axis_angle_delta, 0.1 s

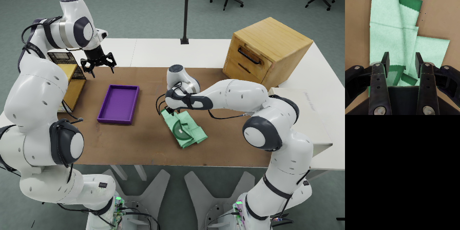R 490 25 75, -1 0 -100, 60 -80 0, 41. L 506 379 367, -3 -3 -100, 33 -94 2, 89. Camera -165 16 1008, 56 2 -83, 3 -100 -1

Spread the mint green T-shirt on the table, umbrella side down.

right position: 0.1 0.4 -0.9; rotation: -0.05 -0.51 0.86 1.0
